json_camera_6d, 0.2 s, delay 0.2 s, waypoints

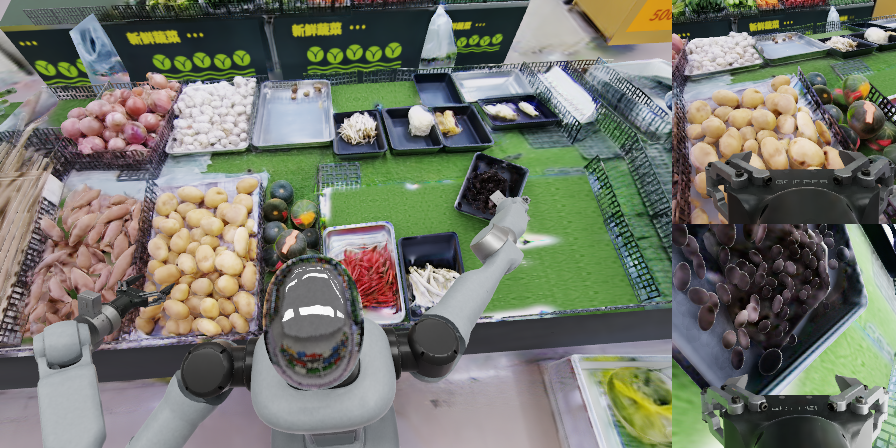R 736 -60 1459, 47 -7 88, 66 -64 -40, 102. L -518 159 1027, 24 -36 90, 96 23 -16, 102. Camera 1237, -1 -53 -85
{"right": {"position": [0.736, -0.060, 1.459], "rotation": [-0.587, -0.768, 0.256, 0.656, -0.637, -0.405], "gripper": 0.102}, "left": {"position": [-0.518, 0.159, 1.027], "rotation": [0.145, -0.906, -0.398, 0.960, 0.226, -0.164], "gripper": 0.102}}

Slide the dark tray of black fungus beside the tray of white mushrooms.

{"right": {"position": [0.747, -0.039, 1.450], "rotation": [-0.610, -0.743, 0.276, 0.632, -0.666, -0.395], "gripper": 0.102}, "left": {"position": [-0.518, 0.159, 1.027], "rotation": [0.145, -0.906, -0.398, 0.960, 0.226, -0.164], "gripper": 0.102}}
